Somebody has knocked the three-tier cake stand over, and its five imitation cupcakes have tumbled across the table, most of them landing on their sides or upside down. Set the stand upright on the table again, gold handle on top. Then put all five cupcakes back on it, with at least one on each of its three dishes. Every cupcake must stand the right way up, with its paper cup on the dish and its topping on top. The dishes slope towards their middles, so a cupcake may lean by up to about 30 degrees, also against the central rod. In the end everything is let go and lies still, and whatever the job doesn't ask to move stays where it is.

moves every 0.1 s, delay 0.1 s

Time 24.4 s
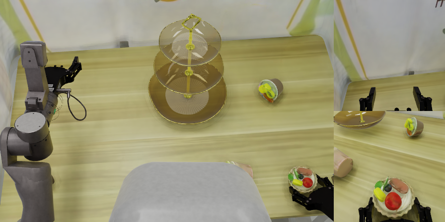C558 R587755354460549577589501546070e585705228 L433700413505527596600499495071e433724280

R497504508
R498503506
R499501503501500500460
R499500501501500500460
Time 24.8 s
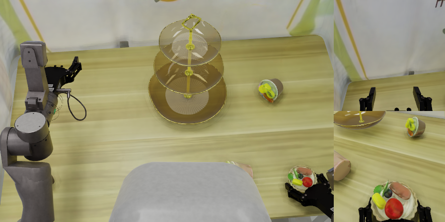C558 R586756356460548578589501546059e586706230 L433700413505527596600499495071e433724280

R500500500500500500460
R500501500499500500460
R500500500499500500460
R500500500500500500460
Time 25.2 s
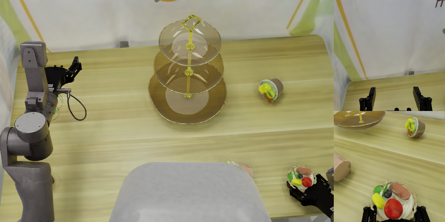C558 R586756356460549578589501545055e586706230 L433700413505527596600499495071e433724280

R500492500
R500485500
R500472500
R500464500
